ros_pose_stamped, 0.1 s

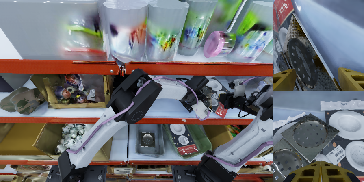R 343 -426 394, 85 22 -48, 24 -97 -2, 0. L 323 -312 348, 26 -64 -73, -28 67 -69, 53. Camera -96 22 874, 70 -2 -72, 0 -100 2
right_pose: {position: {x: 0.3430, y: -0.4263, z: 0.3941}, orientation: {x: -0.854, y: -0.101, z: -0.506, w: 0.069}}
right_gripper: {position: 0.0000}
left_pose: {position: {x: 0.3235, y: -0.3120, z: 0.3482}, orientation: {x: -0.180, y: 0.911, z: -0.363, w: 0.071}}
left_gripper: {position: 0.0528}

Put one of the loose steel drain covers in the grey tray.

right_pose: {position: {x: 0.3430, y: -0.4262, z: 0.3941}, orientation: {x: -0.853, y: -0.101, z: -0.507, w: 0.070}}
left_pose: {position: {x: 0.3327, y: -0.3261, z: 0.3746}, orientation: {x: -0.195, y: 0.858, z: -0.469, w: 0.077}}
left_gripper: {position: 0.0392}
